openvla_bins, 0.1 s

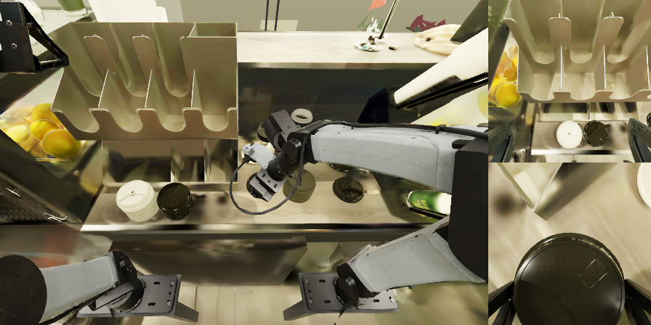R 56 60 582, -33 44 84, 58 -61 54, 91. L -297 -139 261, -2 -20 98, 100 -1 2, 98. Camera 548, 1 -66 -75

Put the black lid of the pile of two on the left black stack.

116 133 114 129 125 127 207 128 128 128 128 128 128 255
